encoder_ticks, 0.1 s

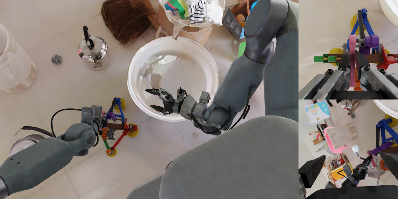R joints 29 59 -137 125 -153 22 -72, 369 -52 347, 71 62 -35, -44 -1 -90, 99. L joints -22 -36 101 -112 -100 15 -30, 414 166 218, 38 -22 -90, -51 -86 -1, 9. Camera 110 68 1198, 28 -14 -95, -44 -90 0
2384,2714,488,3469,313,2295,1232,99,1798,1642,3200,772,915,2220,1710,9

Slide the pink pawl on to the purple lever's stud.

2384,2714,488,3469,313,2295,1232,100,1807,1644,3202,764,927,2203,1702,6
